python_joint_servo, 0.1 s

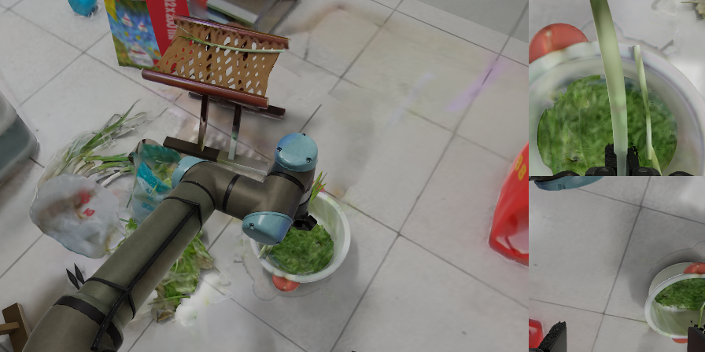R joints 2 -38 -108 -126 61 92, 260 -152 428, 49 -1 -87, -3 100 -2, 88. L joints -93 -101 -103 -67 90 16, 535 80 179, 0 0 -100, 31 95 0, 9. Camera 131 -14 1139, 45 18 -87, 36 -93 0
right.servo_j([0.040, -0.659, -1.890, -2.205, 1.062, 1.606])
right.gripper.move(0.088)
left.servo_j([-1.615, -1.763, -1.790, -1.162, 1.563, 0.284])
left.gripper.move(0.009)

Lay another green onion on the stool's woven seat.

left.servo_j([-1.615, -1.757, -1.780, -1.178, 1.562, 0.284])
left.gripper.move(0.008)
